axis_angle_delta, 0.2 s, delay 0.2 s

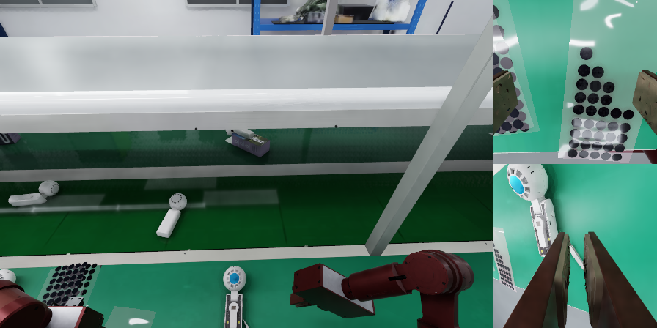R 449 -113 130, 19 53 -82, -13 -82 -56, 7. L 394 363 98, 14 0 -99, 0 -100 0, 74. Base. Head 0 38. Camera 222 5 705, 78 0 -62, 0 -100 0

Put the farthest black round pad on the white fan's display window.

right position: 0.0 0.0 0.0; gripper: 0.7
left position: 0.0 0.0 0.0
base: 1.9 -0.3 0.0
head: 0.0 -0.1
